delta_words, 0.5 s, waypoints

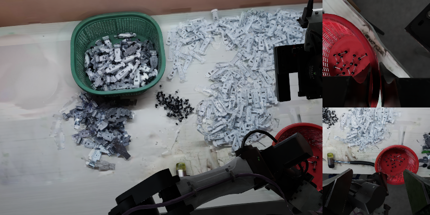R 280 644 315, -5 87 49, 99 -1 12, 87. L 340 903 159, 72 63 -28, -58 34 -74, 10. Camera 963, 0 92 39, 100 0 0

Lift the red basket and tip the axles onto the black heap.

L left 7 up 42 away 9 tipaway 1 tipright 2 close 10
